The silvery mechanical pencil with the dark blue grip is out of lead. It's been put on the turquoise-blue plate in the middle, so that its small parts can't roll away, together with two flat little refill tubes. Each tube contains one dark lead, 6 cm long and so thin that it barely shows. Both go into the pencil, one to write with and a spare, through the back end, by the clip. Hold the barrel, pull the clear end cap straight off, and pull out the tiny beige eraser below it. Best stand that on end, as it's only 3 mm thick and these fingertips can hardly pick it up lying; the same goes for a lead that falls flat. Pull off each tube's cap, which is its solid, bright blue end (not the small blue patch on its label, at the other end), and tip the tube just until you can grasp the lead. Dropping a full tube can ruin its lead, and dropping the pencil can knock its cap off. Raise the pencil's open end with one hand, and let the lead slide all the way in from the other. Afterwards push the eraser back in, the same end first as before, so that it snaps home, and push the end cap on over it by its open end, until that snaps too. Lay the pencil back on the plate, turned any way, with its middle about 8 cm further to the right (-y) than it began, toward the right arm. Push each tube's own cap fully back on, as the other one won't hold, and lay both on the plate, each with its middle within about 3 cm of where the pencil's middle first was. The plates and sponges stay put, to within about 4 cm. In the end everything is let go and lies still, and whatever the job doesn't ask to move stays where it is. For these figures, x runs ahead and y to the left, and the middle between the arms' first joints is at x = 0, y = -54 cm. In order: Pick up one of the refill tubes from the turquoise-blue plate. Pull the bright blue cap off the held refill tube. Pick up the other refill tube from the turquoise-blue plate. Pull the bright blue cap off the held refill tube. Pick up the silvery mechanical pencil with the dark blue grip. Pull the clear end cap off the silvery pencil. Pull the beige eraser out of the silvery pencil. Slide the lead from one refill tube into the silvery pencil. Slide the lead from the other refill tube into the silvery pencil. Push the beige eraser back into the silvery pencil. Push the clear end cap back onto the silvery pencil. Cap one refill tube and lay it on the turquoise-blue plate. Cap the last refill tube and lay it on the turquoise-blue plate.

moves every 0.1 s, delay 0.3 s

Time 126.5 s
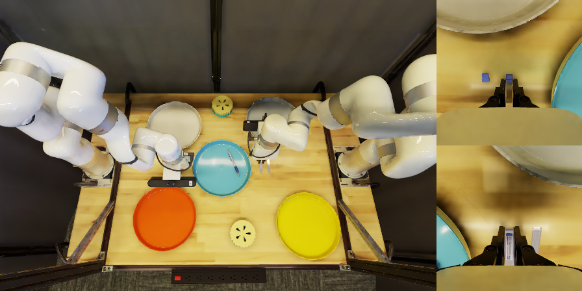C568 R547753331500600490400500499010 L459753322500600503600500501009

R486466508 L519468497
R469463516 L538469496
R458465522 L551473494
R453468525 L559476492
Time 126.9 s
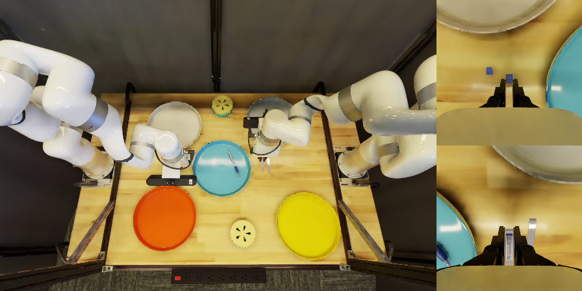C568 R546743332501599490400501498010 L461743322498600503600502501009

R453470526 L561477492
R457476519 L561478492
R462482511 L560479493
R470491500 L553483496
